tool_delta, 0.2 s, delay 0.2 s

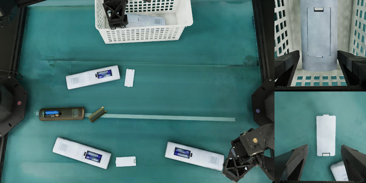R 308 777 -3, 23 96 -18, -61 0 -79, 40. L -53 735 458, 17 99 1, 6 0 -100, 49. Camera 809, 0 96 26, 100 0 0

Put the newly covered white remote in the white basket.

R499499510499499499501 L500500500500500500484
